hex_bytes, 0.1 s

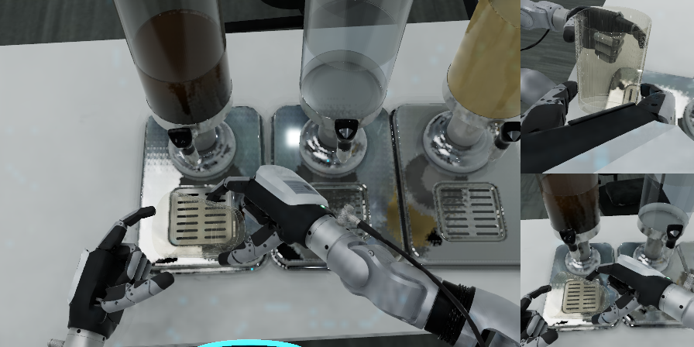R -72 716 289, -81 54 -24, -27 3 96, 76, tips 12 90 173, 10 186 178, -1 112 104, -22 117 102, -41 127 102. L -161 716 263, 83 -46 33, -29 15 95, 96, tips 13 81 167, 16 200 176, 17 112 102, 38 117 96, 57 126 94. Camera 852, -2 89 46, 100 3 0

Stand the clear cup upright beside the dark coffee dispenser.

800800800800800800AD980080080080080080080080080080080080080080080080E7FD8428067FB802000800800800800800800800800800800800800800800800
